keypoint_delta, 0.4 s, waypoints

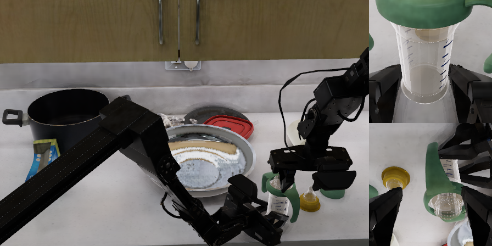R 239 536 669, -2 97 22, -100 0 -8, 60. L 213 647 719, 78 25 58, 60 0 -80, 46. Camera 670, 0 49 87, 100 0 0

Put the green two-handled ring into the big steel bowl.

R495536499504499504496500496 L500500500473500537527500463
